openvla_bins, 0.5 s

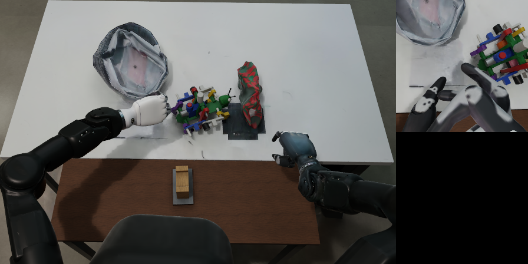R 216 46 1023, -74 9 67, 3 -99 16, 35, tips -74 86 152, -81 140 162, -83 101 130, -110 121 131, -96 103 84. L -126 -82 1093, 2 1 100, 100 4 -2, 52, tips 66 89 156, 70 158 161, 74 111 130, 101 133 132, 88 112 84. Camera 1102, 1 -49 -87

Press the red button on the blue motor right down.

128 128 128 128 128 128 126 128 128 128 128 128 128 128 128 128 128 128 128 128 128 128 127 129 128 128 129 130 171 128 128 128 128 128 128 128 128 128 128 128 128 128 128 128
